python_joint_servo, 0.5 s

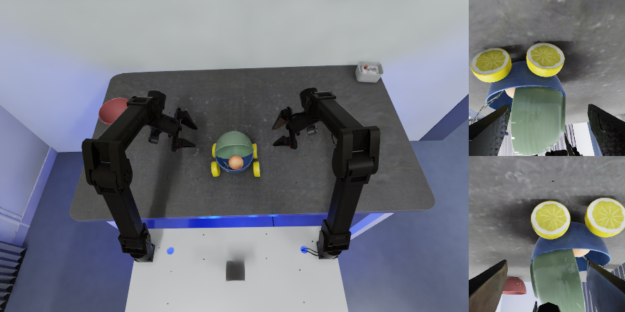R joints 6 113 89 -58 -40 100, 387 -154 129, 3 66 -75, -100 4 0, 69. L joints -6 108 88 -58 41 -96, 383 146 141, 6 -67 -74, 99 -2 10, 69. Camera -163 -17 920, 51 2 -86, -1 -100 -2
right.servo_j([0.097, 1.966, 1.549, -1.012, -0.702, 1.743])
right.gripper.move(0.069)
left.servo_j([-0.098, 1.888, 1.538, -1.005, 0.719, -1.682])
left.gripper.move(0.069)

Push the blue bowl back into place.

right.servo_j([0.071, 1.952, 1.610, -1.123, -0.711, 1.692])
